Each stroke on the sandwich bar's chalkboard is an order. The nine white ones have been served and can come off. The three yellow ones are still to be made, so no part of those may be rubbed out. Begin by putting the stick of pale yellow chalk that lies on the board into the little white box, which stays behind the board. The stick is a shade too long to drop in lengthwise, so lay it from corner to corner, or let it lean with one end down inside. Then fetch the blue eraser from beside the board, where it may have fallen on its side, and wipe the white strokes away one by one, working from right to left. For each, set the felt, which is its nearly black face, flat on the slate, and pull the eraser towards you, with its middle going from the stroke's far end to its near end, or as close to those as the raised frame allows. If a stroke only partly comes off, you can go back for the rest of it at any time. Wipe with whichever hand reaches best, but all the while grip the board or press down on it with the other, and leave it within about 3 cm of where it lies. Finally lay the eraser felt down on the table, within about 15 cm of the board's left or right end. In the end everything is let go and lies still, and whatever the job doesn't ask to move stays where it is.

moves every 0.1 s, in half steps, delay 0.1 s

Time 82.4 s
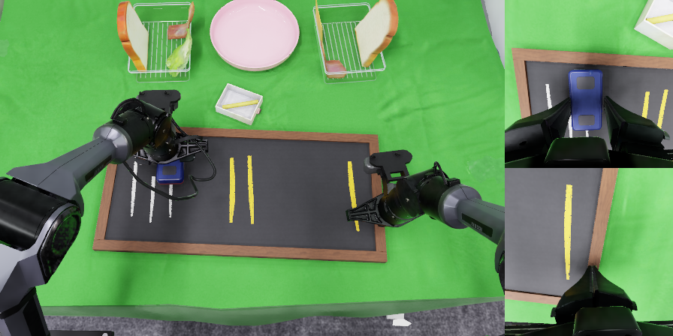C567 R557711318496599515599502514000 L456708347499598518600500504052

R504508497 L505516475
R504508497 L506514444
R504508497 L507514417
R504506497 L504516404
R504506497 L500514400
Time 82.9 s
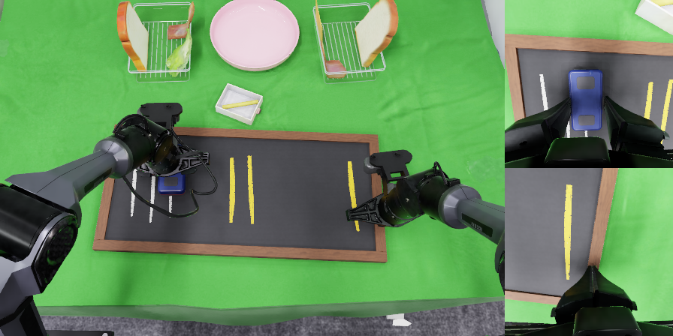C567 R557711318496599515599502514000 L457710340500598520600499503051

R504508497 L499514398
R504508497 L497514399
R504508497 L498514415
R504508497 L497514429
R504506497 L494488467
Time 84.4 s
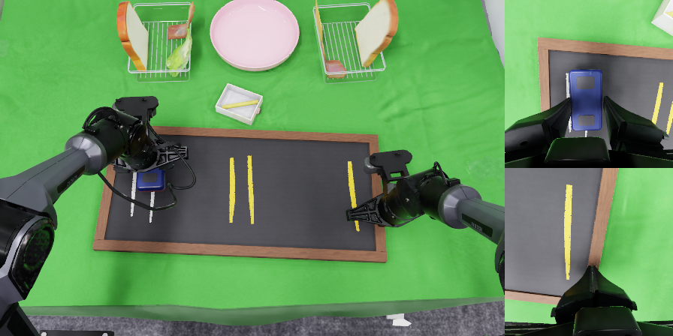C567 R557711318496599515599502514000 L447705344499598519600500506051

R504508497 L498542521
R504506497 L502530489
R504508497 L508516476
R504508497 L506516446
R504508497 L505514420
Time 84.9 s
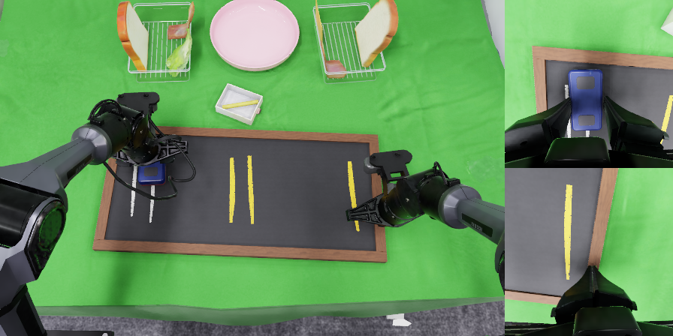C567 R557711318496599515599502514000 L447710347499598519600500506051

R504508497 L505514406
R504506497 L502514400
R504506497 L502514400
R504508497 L500514402
R504508497 L499512429
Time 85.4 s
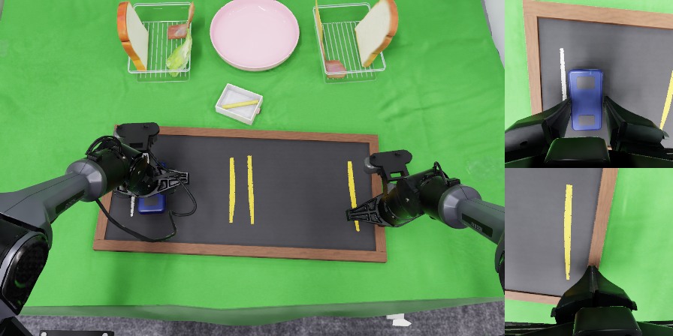C567 R557711318496599515599502514000 L448710330499598520600499506051

R504508497 L499512441
R504508497 L498512447
R504508497 L497480464
R504508497 L495448483
R504508497 L495452495
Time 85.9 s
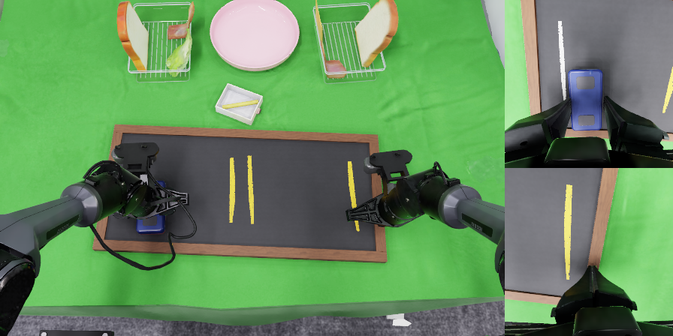C567 R557711318496599515599502514000 L448708322499598519600500506051

R504506497 L500470500
R504506497 L502490500
R504508497
R504508497
R504508497
R504508497
R504508497
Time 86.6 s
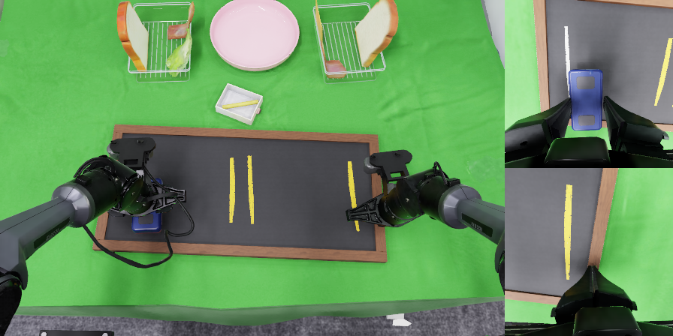C567 R557711318496599515599502514000 L448704321498598518600501506051

R504508497
R504508497
R504508497
R504506497
R504506497
R504508497 L487502527
R504508497 L473504554
R504508497 L467508565
R504508497 L465512563
R504506497 L465514562498502500490
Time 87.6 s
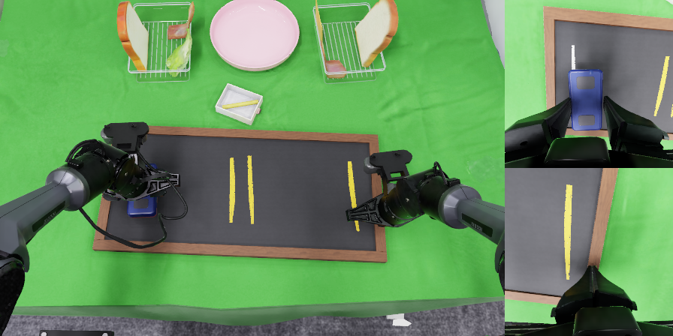C567 R557711318496599515599502514000 L444703330499598520600500506051

R504508497 L465514563
R504508497 L466514567
R504508497 L476524570
R504508497 L487536570
R504508497 L494546544
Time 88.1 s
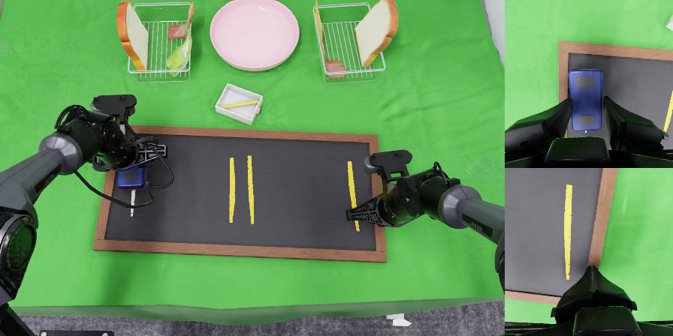C567 R557711318496599515599502514000 L438704344499598520600500506051

R504506497 L495550519
R504506497 L500536490
R504508497 L504522477502502500490
R504508497 L505516448
R504508497 L503514420
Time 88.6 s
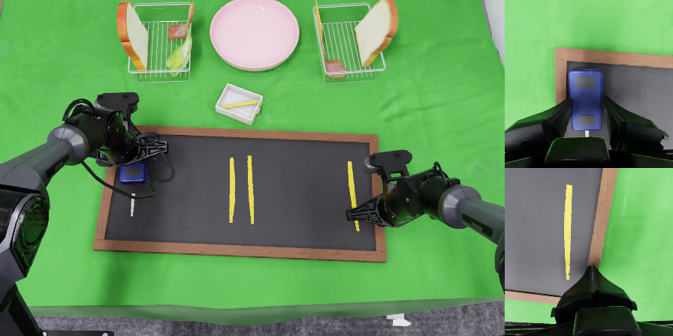C567 R557711318496599515599502514000 L437710347499598520600500505051

R504508497 L503514408
R504508497 L502514404
R504506497 L502514404
R504506497 L502514404
R504508497 L501514418496500501490
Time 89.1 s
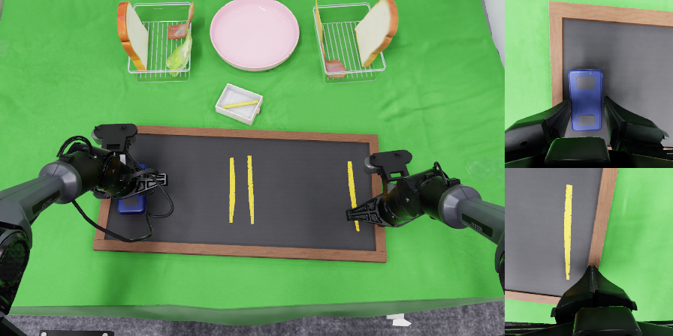C567 R557711318496599515599502514000 L438710330500598521600499504051

R504508497 L500512435
R504508497 L494484458
R504508497 L489456476
R504506497 L462458491
R504508497 L437474502496504501490
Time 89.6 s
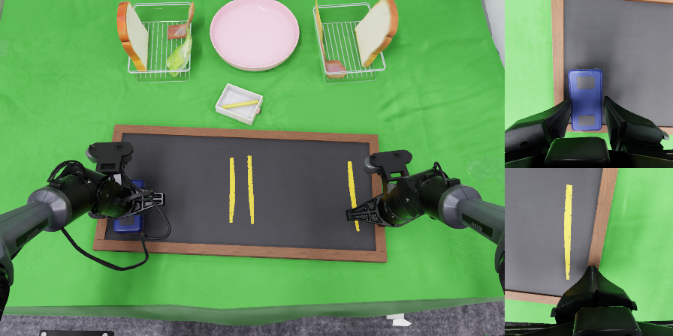C567 R557711318496599515599502514000 L437706321500598520600499504051

R501480496498500500514 L418492509
R501450496500500500505 L415498516500506500490
R503426493508500501507 L415500516500508500490
R503410493516498501505 L415500516500508500490
R503406495531498504523 L415504516498508500490
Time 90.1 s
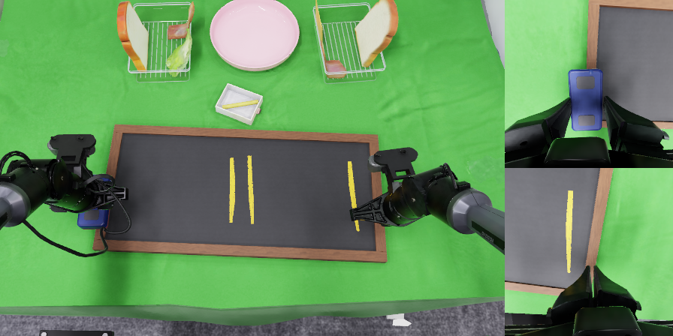C567 R558704317497598517599501514008 L421703323500598520600499502051

R504408491540498507519 L415510514498508500490
R510414486544498506528 L437532510498506500490
R511412492548498507520 L456552504
R509410494552498509528 L478560502
R509408494552498509519 L490560502
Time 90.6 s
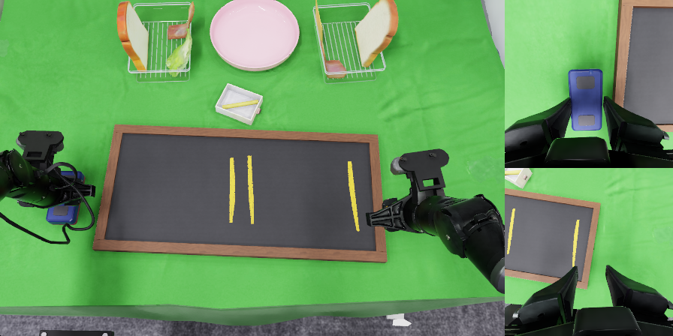C567 R560687315492589544599501515051 L407706326501598519600499498051

R507414495548498507524 L496544499
R507420495544498508516 L499530494
R504446499529498505508 L499518492
R500470500517498503500 L501514492
R496486503507500503500 L500514490496500501522
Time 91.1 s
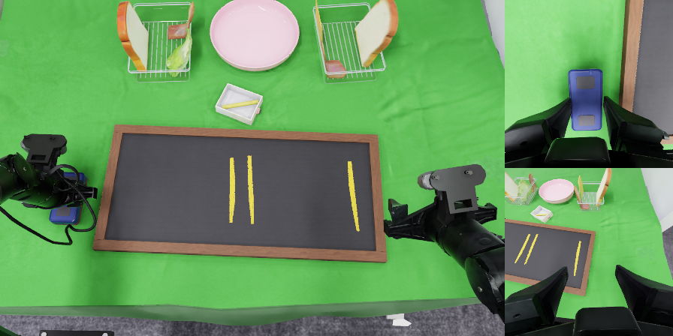C567 R562673314488573567599501517079 L406711327501598520600499497051

R496490503 L500512490496500501522
R496490503 L501510492498500500518
R496490503 L499508494
R498492502 L499482496
R498494502 L498456498
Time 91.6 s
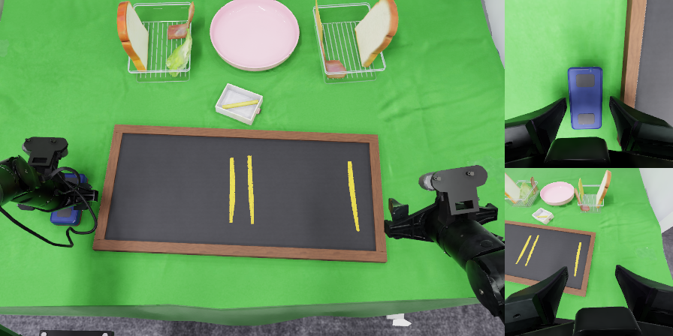C567 R562672314488573568599501517079 L406712326501598519600499498072

R498494502 L499436494
L499422494
L498422490
L496430489
L496442489
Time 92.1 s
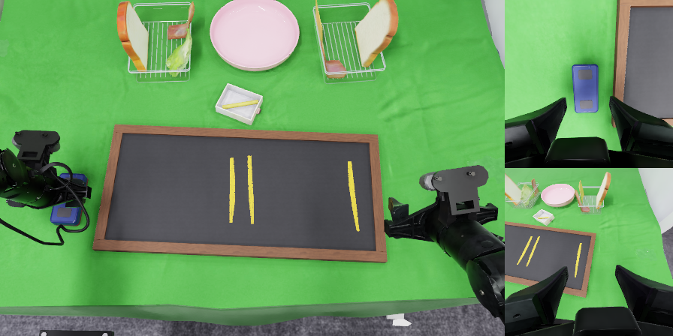C567 R562672314488572568599501517079 L407702324501598519600499497072

L497460494
L497464496
L497466496
L497464496
L497466496
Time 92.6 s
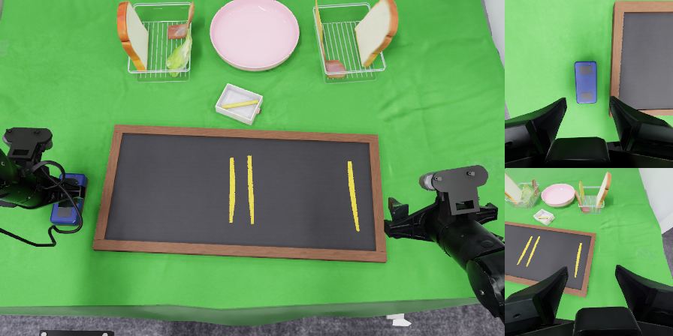C567 R562672314487572568599501517079 L406696322502598519600499497072

L497468496
L497468496
L498468498
L498472500
L496478503
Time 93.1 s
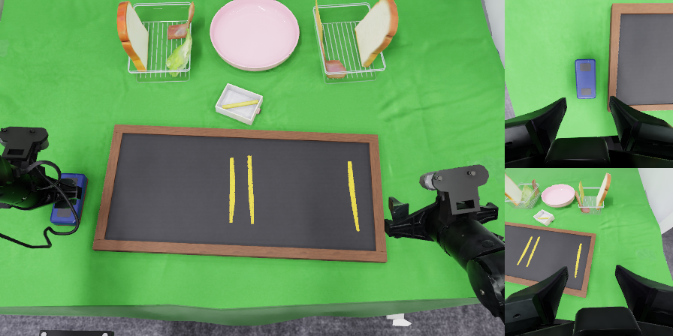C567 R562671314488572568599501517079 L407693321502598518600499497072

L496482503
L496484503
L496484503
L496484503
L499486504
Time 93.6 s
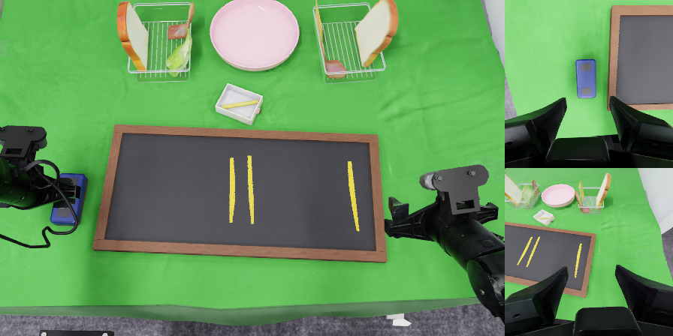C567 R562671314488572568599501517079 L406691321501598519600499497072

L498492502
hold
hold
hold
hold
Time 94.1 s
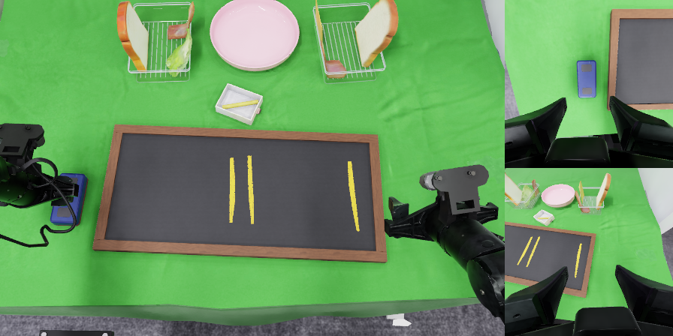C567 R562671314487572568599501517079 L406690321501598519600499497072

hold
hold
hold
hold
hold
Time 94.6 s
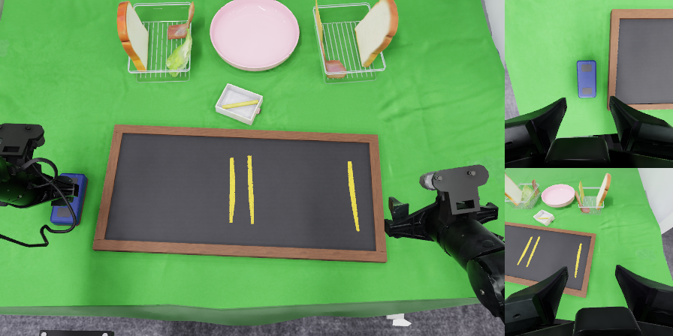C567 R562671314487572568599501517079 L406690321501598519600499497072

hold
hold
hold
hold
hold
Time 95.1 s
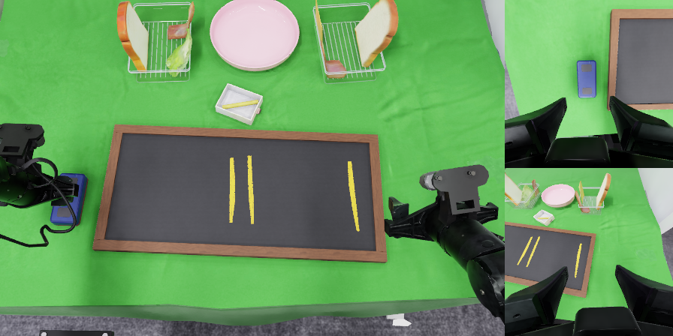C567 R562671314487572568599501517079 L406690321501598519600499497072

done
